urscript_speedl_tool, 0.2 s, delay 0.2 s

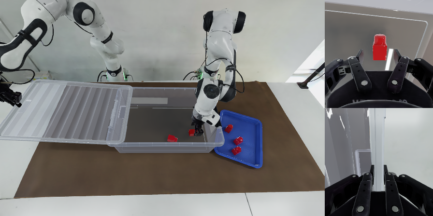R -734 646 492, -3 100 -1, -100 -3 1, 20. L 216 811 451, -2 100 0, 11 0 -99, 65. Camera 864, 2 80 60, 100 -3 0

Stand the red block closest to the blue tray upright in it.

speedl(in_tool([0.000, 0.000, 0.000, 0.00, 0.00, 0.00]), a=5) # right
rq_move(255) # right
speedl(in_tool([0.001, 0.000, 0.030, 0.00, 0.00, 0.00]), a=5) # left
rq_move(68) # left
